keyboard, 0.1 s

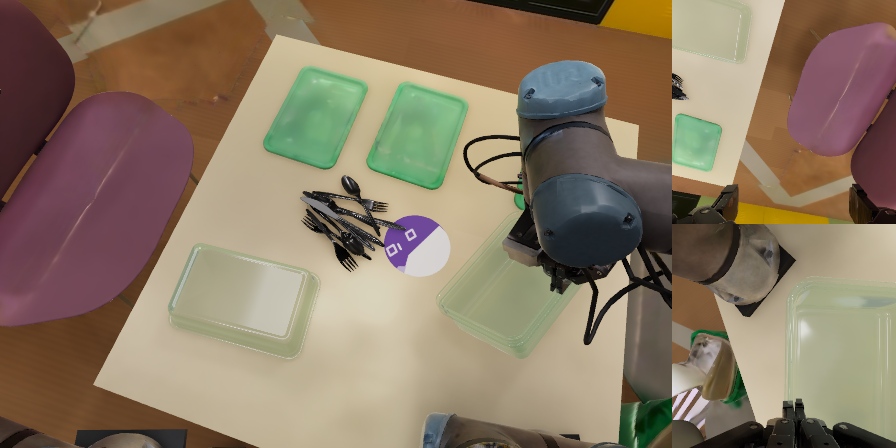R 314 612 197, 33 89 -33, -64 46 61, 3. L -366 337 305, 0 87 50, -100 0 0, 87. Camera 769, 0 91 42, 100 0 0

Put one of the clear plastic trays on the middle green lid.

R> a4 r1 w2 k1 e2 l1 x3
